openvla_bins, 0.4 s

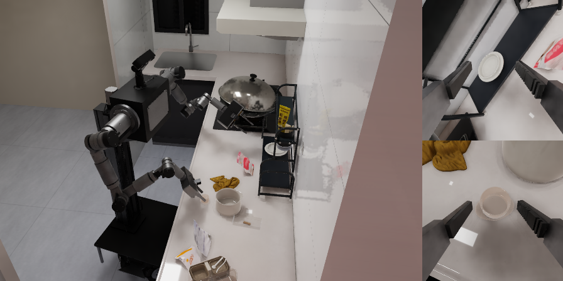R -46 293 1976, 55 61 57, 24 54 -80, 60. L 221 -74 2204, 79 61 -1, -61 79 -5, 59. Camera 1398, 0 -83 -56

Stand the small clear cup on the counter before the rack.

100 87 74 129 139 125 165 80 163 88 127 120 157 183
